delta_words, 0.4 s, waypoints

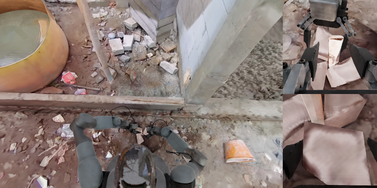R 52 1537 314, -62 76 19, 30 0 96, 88. L 14 1419 298, 76 65 -9, -12 0 -99, 45. Camera 1577, 1 90 43, 100 -1 0

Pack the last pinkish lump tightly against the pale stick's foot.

R right 71 up 64 near 14 tipaway 0 open 1 L left 67 up 47 away 7 tipaway 0 open 1
